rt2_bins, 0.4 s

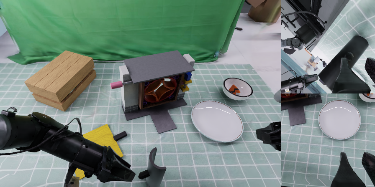R 210 -272 186, 53 7 -85, 12 -99 0, 31. L 152 53 93, -17 -84 -52, 68 29 -68, 35. Camera 12 29 517, 69 -2 -73, 1 -100 3

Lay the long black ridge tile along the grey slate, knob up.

0 128 128 128 128 128 128 172 128 128 128 128 129 128 162
